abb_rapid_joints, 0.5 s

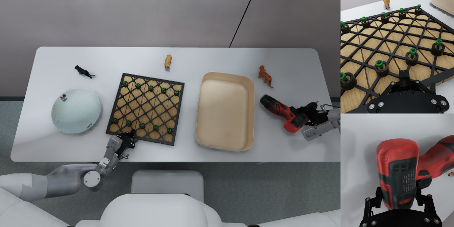R joints 82 80 -96 -57 -17 -58 45, 401 -603 77, 27 16 -95, 76 58 31, 58. L joints -56 67 126 -117 -46 -33 43, 345 148 29, 83 -48 -29, -50 -86 0, 0. Camera 138 -9 909, 32 -1 -95, 0 -100 1
T_ROB_R: MoveAbsJ [82.3,80.2,-96.2,-56.8,-17.0,-57.9,44.7], vmax, fine, tool0;
T_ROB_R: g_MoveTo 58.3;
T_ROB_L: MoveAbsJ [-56.2,66.9,126.3,-117.5,-46.5,-32.5,42.5], vmax, fine, tool0;
T_ROB_L: g_MoveTo 0.0;

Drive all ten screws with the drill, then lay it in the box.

T_ROB_R: MoveAbsJ [86.7,77.4,-95.3,-59.5,19.9,-48.1,65.7], vmax, fine, tool0;
T_ROB_R: g_MoveTo 17.2;
T_ROB_L: MoveAbsJ [-56.2,67.0,126.5,-117.7,-47.1,-31.7,42.5], vmax, fine, tool0;
